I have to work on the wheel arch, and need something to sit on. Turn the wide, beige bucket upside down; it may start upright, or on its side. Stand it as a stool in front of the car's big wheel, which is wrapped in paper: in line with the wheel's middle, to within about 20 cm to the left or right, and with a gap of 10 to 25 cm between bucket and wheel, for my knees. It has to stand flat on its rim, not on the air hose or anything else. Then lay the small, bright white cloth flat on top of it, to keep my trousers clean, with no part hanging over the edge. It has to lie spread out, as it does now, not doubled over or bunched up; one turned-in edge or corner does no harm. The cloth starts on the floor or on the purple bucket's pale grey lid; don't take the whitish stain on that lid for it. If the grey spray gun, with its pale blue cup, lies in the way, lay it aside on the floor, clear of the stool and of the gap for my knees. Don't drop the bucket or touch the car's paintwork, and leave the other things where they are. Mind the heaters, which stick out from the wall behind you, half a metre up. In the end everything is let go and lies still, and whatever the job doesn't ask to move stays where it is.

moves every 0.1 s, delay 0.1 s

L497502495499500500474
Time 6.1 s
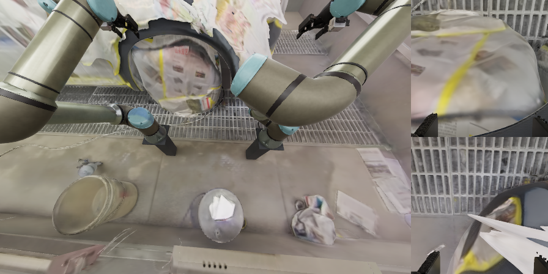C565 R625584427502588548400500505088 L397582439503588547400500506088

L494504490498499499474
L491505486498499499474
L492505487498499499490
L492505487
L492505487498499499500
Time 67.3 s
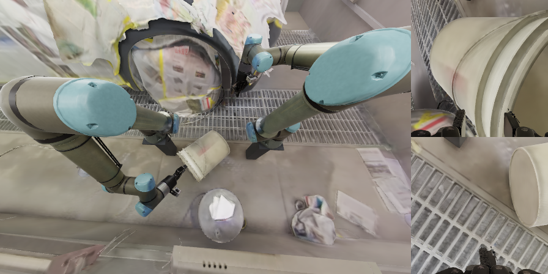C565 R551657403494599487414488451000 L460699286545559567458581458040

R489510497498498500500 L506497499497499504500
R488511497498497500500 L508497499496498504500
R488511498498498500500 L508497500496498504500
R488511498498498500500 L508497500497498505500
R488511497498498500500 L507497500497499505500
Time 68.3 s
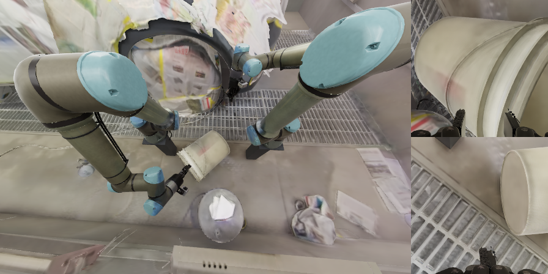C565 R541666400495598480417485446000 L466697286534570563450570449040

R487511497498498500500 L509498499497499504500
R488510497498498500500 L509498500497499505500
R489509498498498500500 L508498499497499504500
R489510498498498500500 L509498499497499504500
R488511497498498500500 L510499499497499503500
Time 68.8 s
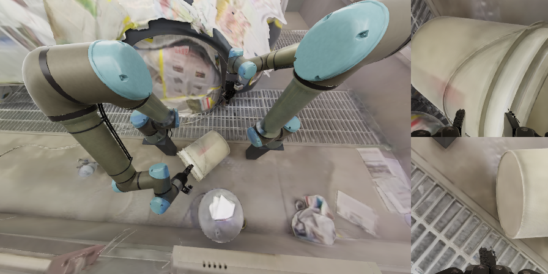C565 R536671399496597476419483444000 L470696286528575560447565445040

R488511497498498500500 L511499499497499504500
R488511497498498500500 L510500499497498504500
R488511498498498500500 L511500499497498504500
R488511497498497500500 L511499500497499504500
R489510498498498500500 L510499500497499503500
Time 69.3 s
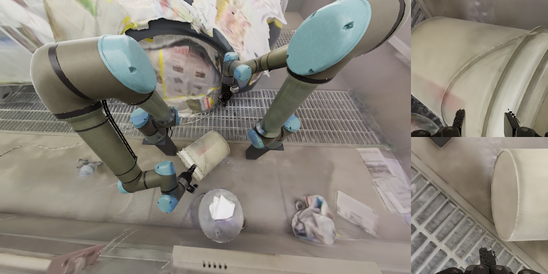C565 R531676398497596473421481442000 L475696286522578558444559442040

R489510497498498500500 L510499499497499503500
R489510497498498500500 L511501499497499503500
R488511497498498500500 L512501500497499504500
R488511497498498500500 L512501501497499504500
R488512497498498500500 L512501501497499504500
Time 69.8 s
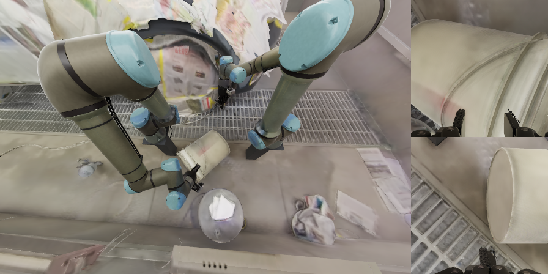C565 R526681396498595470423479440000 L480696286517582555442553438040

R488511497498498500500 L512501500498499504500
R489510498 L510502500498499503500
R489510498498498500500 L511502500498499503500
R489511497 L511503502498499503500
R488512496498497500500 L513503502498499503500
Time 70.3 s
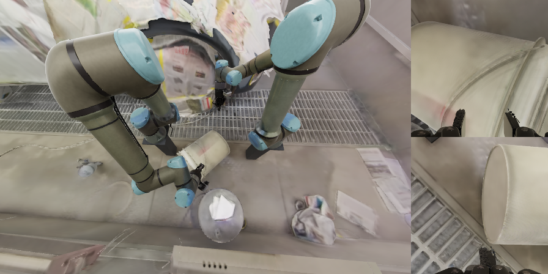C565 R521686395499594467424478438000 L484697286512585552440548436040

R489511496498498500500 L513503502498499503500
R488511497498498500500 L513503501498499503500
R488511497498498500500 L513503501498499504500
R489511497 L511503501498499503500
R490511497498498500500 L512504501498499503500
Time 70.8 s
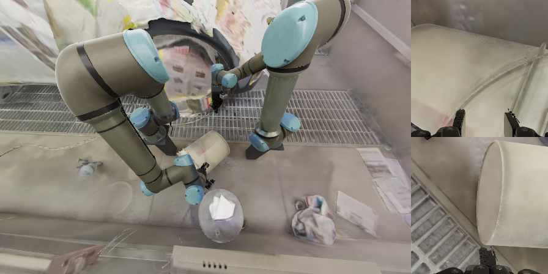C565 R516691393501593464427476437000 L490698287506587550439543433040

R490511497 L512505502498499503500
R488511497498498500500 L514505502498499503500
R488511496498498500500 L513505502498499503500
R488512496498498500500 L514505501498499503500
R489512496498498500500 L513505502498499503500
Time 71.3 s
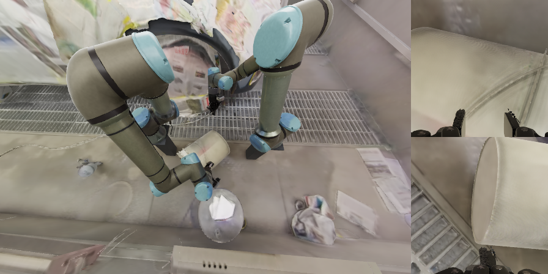C565 R511696392502592461428474435000 L496700288502588547438538431040

R490511497 L512505502499499503500
R490510497498498500500 L512506502499499503500
R490511496 L513507502
R488512496498498500500 L514507503498499502500
R489512496498498500500 L514507502498499502500
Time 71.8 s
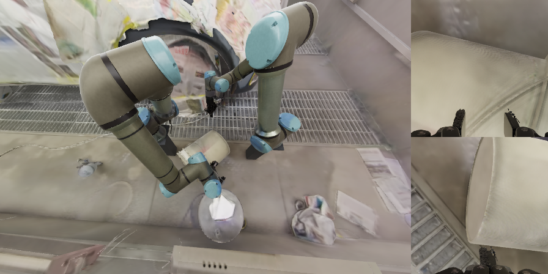C565 R506701390503591459430472434000 L501703289497589546437534430040

R488512497 L514507502498499503500
R489512496498498500500 L513507502499499503500
R490511496 L512507503
R490511496498498501500 L512508503499500502500
R490511496 L512509503499500503500
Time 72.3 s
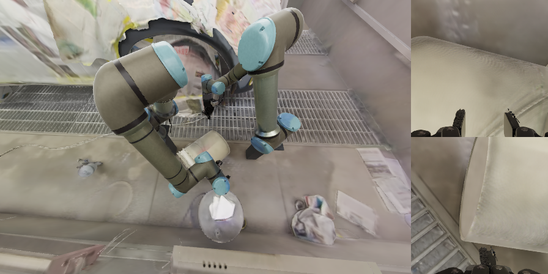C565 R501706388504590457432471433000 L507706290493590544437530428040

R489512496498498500500 L513509503499499503500
R489512496 L513509503
R489512495498498500500 L513509503499499502500
R489512495 L513509503
R490511496 L512509503499500503500
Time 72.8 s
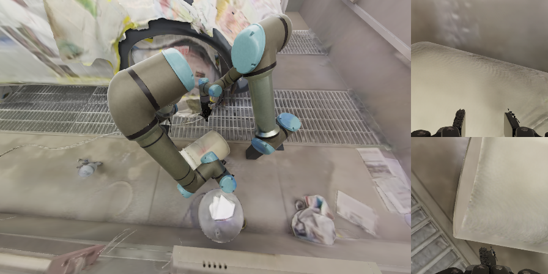C565 R497711386505589454434469432000 L513710291489590542437527427040

R491511496499499500500 L511510503
R491512496499498500500 L512510503499499502500
R490513495498498500500 L512511503499499502500
R489513495 L512511503
R489512495498498500500 L511512503500500502500
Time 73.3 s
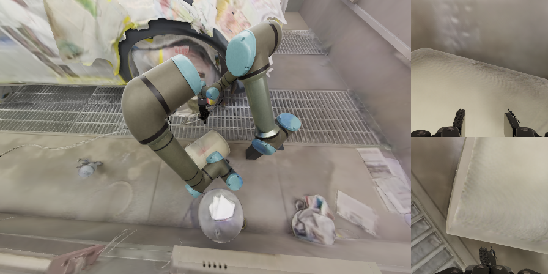C565 R492717384506588453435467431000 L518715293486590541437524426040

R490512495 L511512504500499502500
R491511496 L512511503
R491511495499499500500 L510511503
R490512495 L510512503500500502500
R490513495498498500500 L510513503
